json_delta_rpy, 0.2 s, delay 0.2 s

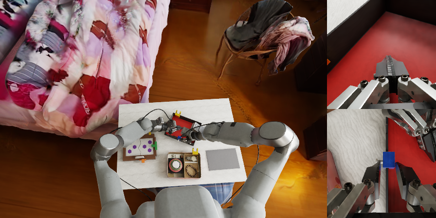R 474 -83 87, 21 46 -86, 90 -44 -2, 23. L 557 -99 42, 11 -80 -59, -99 -12 -1, 0. Camera 49 49 1391, 44 -2 -90, -6 -100 -1

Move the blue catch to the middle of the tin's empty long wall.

{"right": {"position": {"x": 0.0, "y": 0.8, "z": -0.7}}}
